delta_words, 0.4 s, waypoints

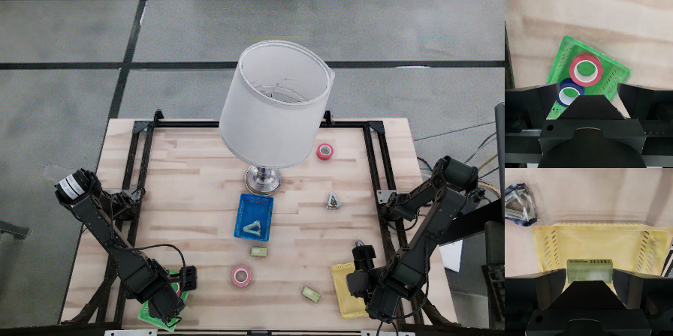R 307 970 77, -18 98 -1, 14 2 -99, 51. L -255 955 71, 0 100 -2, 99 1 15, 78. Camera 1052, -1 91 42, 100 1 0

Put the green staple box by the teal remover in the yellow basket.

R down 25 tipaway 0 close 41 L right 0 open 1
